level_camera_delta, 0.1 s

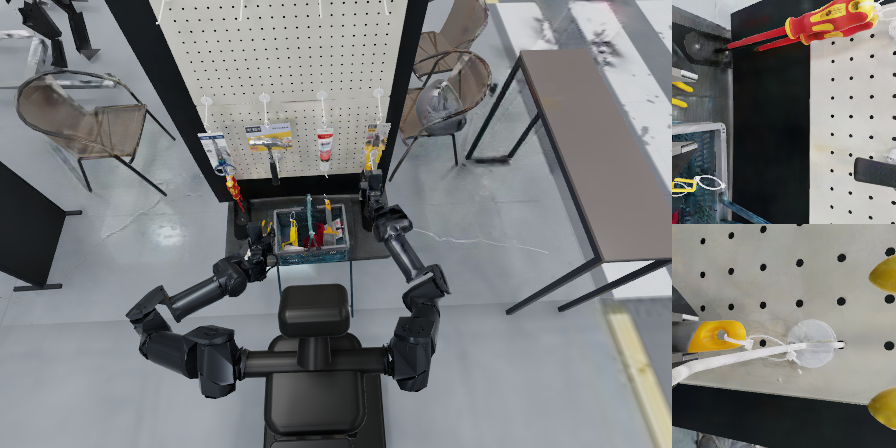R 139 1199 850, -7 26 96, 100 0 7, 21. L -255 1235 616, -6 47 88, 100 0 7, 45. Camera 1505, 1 89 46, 100 -1 0

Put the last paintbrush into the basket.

R499495486500500500479 L500500500500500500501
